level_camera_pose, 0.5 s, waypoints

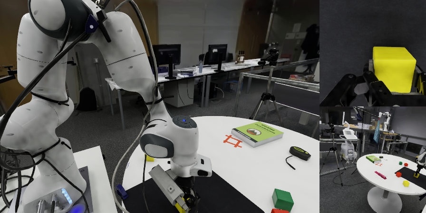R 72 554 402, 0 100 -1, -52 1 86, 51. Camera 584, -1 38 93, 100 3 0
R518638351500600499448501586051

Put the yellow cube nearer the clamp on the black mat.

R518639351500600500448500585011
